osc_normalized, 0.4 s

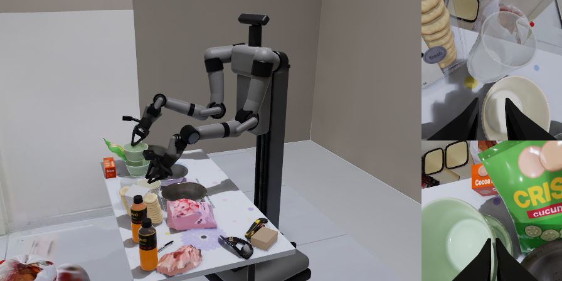R 557 -248 135, 63 3 -78, -32 -90 -30, 4. L 651 97 111, 62 -34 -71, -15 -94 32, 26. Base. Camera 1315 1479 828, -54 -77 -34, -82 57 0

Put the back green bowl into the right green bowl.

[-0.060, -0.065, -0.005, -0.001, 0.005, -0.038, 1.00, 0.000, -0.003, -0.004, 0.000, 0.000, 0.000, 0.43, 0.000, 0.000, 0.000]
